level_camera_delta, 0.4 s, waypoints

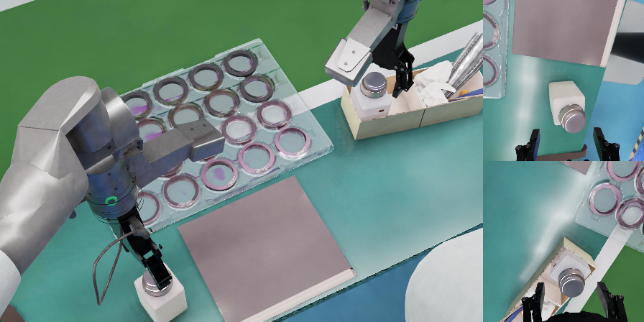R 202 870 678, -1 100 -2, -79 0 62, 70. L -124 868 377, 14 98 -14, 61 -20 -76, 70. Camera 996, 0 85 52, 100 0 0

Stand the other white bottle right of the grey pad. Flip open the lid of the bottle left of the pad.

R505500508502497499501 L506502501498502502500
